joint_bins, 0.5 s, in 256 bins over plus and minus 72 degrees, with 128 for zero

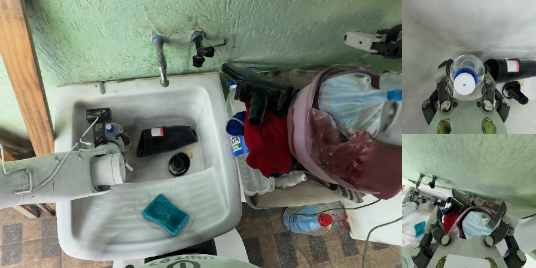R joints -65 -13 104 -122 -6 14 70, 455 -341 661, 79 23 -57, 29 -96 2, 120. L joints 20 -64 35 -78 -47 38 28, 458 202 144, 64 7 -76, 9 -100 -1, 58. Camera 186 3 984, 29 -10 -95, -8 -99 8

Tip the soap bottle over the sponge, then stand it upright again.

128 128 128 128 128 128 128 255 128 128 128 129 128 128 128 49
